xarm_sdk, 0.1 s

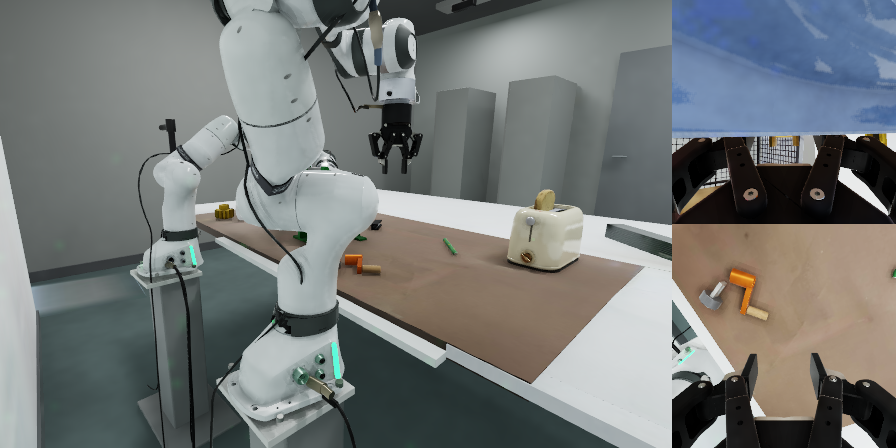R 343 -315 272, 0 -1 -100, 90 -43 0, 51. L 589 567 20, -46 74 -50, -86 -52 3, 59. Camera -346 -914 327, 62 75 -22, 77 -64 0
right.set_servo_cartesian([343.4, -315.3, 271.7, 179.9, 0.7, 64.7])
right.set_gripper_position(495)
left.set_servo_cartesian([589.3, 567.0, 20.4, 176.6, 60.2, -61.9])
left.set_gripper_position(568)

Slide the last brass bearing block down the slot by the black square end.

right.set_servo_cartesian([343.4, -315.5, 271.7, 179.9, 0.7, 64.7])
left.set_servo_cartesian([583.9, 574.5, 15.7, 179.9, 60.2, -58.0])
left.set_gripper_position(573)
